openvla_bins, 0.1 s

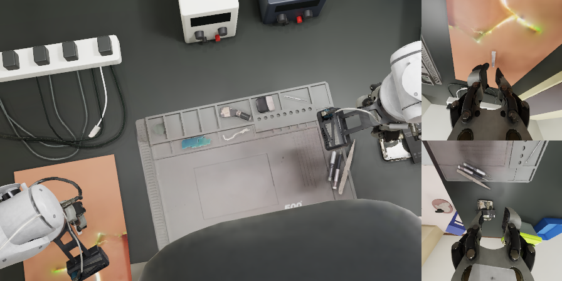R 298 -38 963, 1 18 98, -22 -96 18, 44. L -277 154 1021, 2 15 99, -86 51 -6, 13. Camera 1078, 0 -17 -99

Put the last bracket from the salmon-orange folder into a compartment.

128 128 128 128 128 128 94 128 127 128 128 128 128 26
